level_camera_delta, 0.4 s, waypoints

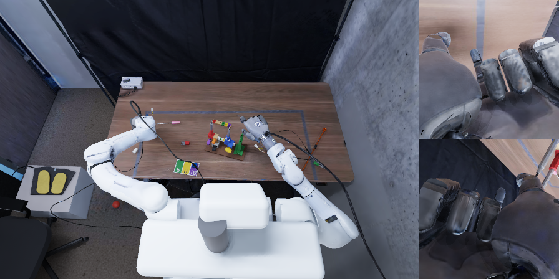R 141 1006 625, -21 82 54, 10 57 -82, 27, tips -52 -147 238, -47 -180 238, -25 -147 137, -3 -149 133, 15 -155 126. L -404 1222 723, -9 96 -28, -76 11 64, 37, tips -74 143 228, -74 190 228, -35 153 129, -16 156 127, 5 164 120. Camera 1321, -2 88 48, 100 2 0

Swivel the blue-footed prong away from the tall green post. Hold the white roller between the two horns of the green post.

R496580511458517514502t500500500i500500500 L417532433513477514503t500500500i500500500r500500500
